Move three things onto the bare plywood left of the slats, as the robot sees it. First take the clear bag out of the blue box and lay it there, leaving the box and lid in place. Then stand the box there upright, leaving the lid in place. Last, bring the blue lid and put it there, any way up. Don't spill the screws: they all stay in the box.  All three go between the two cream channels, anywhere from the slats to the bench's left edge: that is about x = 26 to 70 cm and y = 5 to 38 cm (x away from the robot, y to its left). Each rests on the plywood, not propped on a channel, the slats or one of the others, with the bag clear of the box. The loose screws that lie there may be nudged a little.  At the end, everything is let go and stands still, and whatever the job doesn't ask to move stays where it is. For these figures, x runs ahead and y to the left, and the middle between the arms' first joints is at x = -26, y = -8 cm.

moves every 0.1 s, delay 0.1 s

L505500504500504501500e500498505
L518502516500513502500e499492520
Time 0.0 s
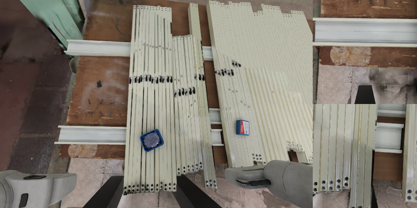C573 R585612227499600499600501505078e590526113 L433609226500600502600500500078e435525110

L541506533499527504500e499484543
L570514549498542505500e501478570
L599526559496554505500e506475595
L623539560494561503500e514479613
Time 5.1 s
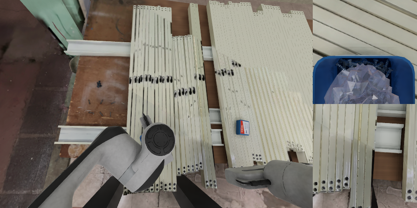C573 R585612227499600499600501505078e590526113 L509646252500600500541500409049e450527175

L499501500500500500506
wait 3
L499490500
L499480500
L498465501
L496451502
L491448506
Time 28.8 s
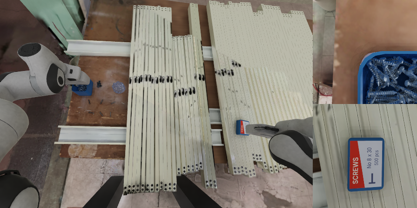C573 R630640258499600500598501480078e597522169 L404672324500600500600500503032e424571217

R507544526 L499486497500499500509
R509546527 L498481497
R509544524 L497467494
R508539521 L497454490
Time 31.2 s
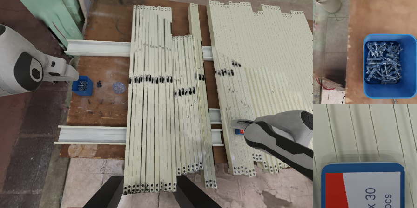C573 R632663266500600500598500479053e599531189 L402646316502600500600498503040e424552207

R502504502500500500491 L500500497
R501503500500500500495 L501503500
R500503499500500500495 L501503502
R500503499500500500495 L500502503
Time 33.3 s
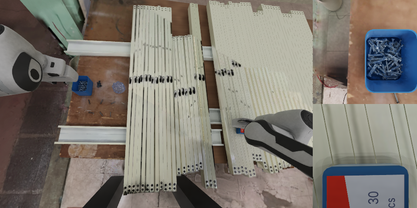C573 R633663267500600501598500479053e599531189 L402646316501600499600499503040e425551206

R483463500499492500500
R469462499499488500500
R458465498498486500500
R450473496498485500500
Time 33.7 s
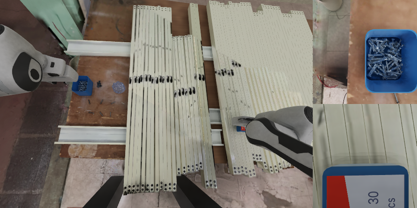C573 R627656271500600502599501488053e598530187 L402646316501600499600499503040e425551206

R447482493498485499500
R448487491498485499500
R462489488498489499500
R464489489498489499500
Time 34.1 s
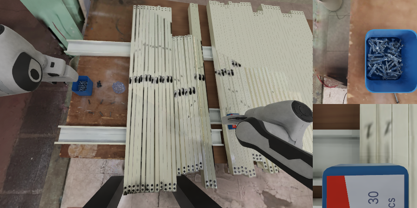C573 R612654273499600502600501502053e594528185 L402646316501600499600499503040e425551206

R463489490498488498500
R458488491498486498500
R466488490498489498500
R464488491498489498500
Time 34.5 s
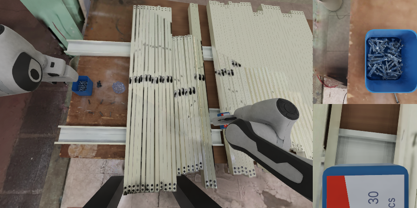C573 R599655274499600501599501515053e591528185 L402646316501600499600499503040e425551206

R464488491499488498500
R459488492499486498500
R468488492499489498500
R466488494499489498500
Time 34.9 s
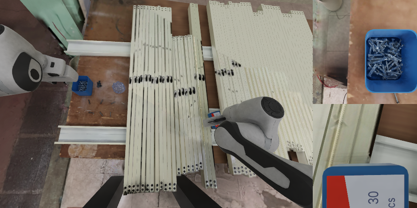C573 R588655275498600501597501525053e589528185 L402646316501600499600499503040e425551206

R465488495499488498500
R460488498499486498500
R469489497499489498500
R468490498498488497500
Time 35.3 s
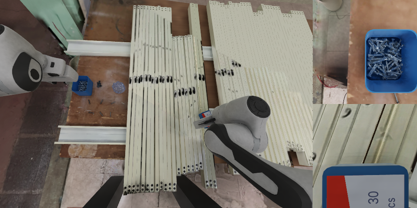C573 R575654275498600502593501537053e586528185 L402646316501600499600499503040e425551206

R466492499498487497500
R461493501498486497500
R469494501498489497500
R468495501498489497500
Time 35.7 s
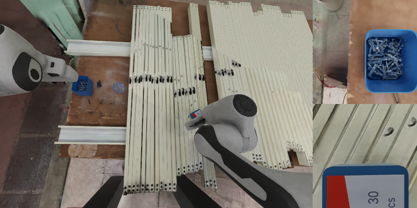C573 R564653276497600502588501548053e583529186 L402646316501600499600499503040e425551206

R467495502498488497500
R462495503498486497500
R470495502498489497500
R468495502498489496500
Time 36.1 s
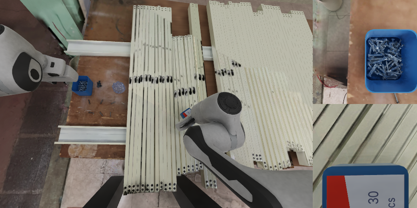C573 R553653278497600502582502557053e581530188 L402646316501600499600499503040e425551206

R467495503498488496500
R461495504498486496500
R470495503498489496500
R469495504498488496500
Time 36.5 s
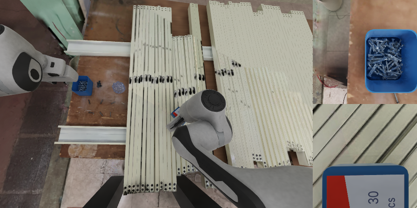C573 R540653279497600501574502567053e577533191 L402646316501600499600499503040e425551206

R467495504499487496500
R462494505499486496500
R471495504499489496500
R469495504499489496500
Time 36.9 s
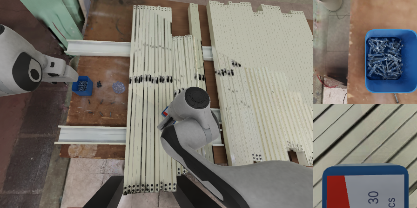C573 R529653280496600501566502575053e574535193 L402646316501600499600499503040e425551206

R467495505499487496500
R462494506499486495500
R470494505499489495500
R468495505499489495500
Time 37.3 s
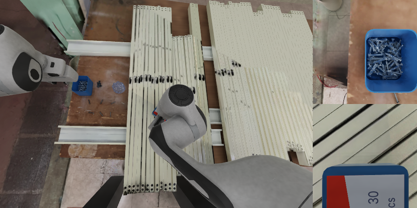C573 R519653281496600501557502582053e571538196 L402646316501600499600499503040e425551206

R467495506499487495500
R462495507500486495500
R470494506500489496500
R468494507500489496500
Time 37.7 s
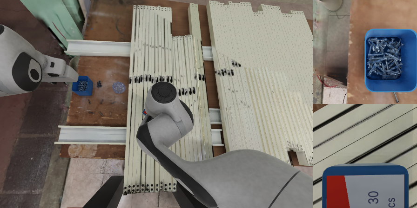C573 R507653283496600500547502588053e567542199 L403646315501600499600499503040e425551206

R467494507500487495500
R461494508500486495500
R469494507500489495500
R467495507500489495500
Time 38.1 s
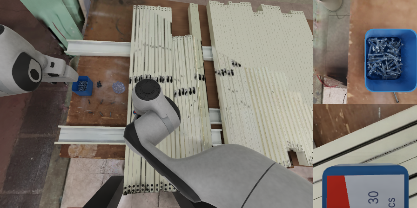C573 R496653284496600500537502593053e563546202 L403646315501600499600499503040e425551206

R466495508501487495500
R460494509501486495500
R469493508501489495500
R466494508501488495500
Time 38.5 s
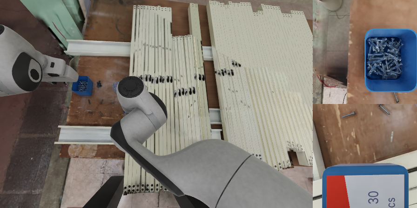C573 R485654286496600499525502597053e558552205 L403646315501600499600499503040e425551206

R464494509501487495500
R459494510501486495500
R468493508501489495500
R467498508501489495500
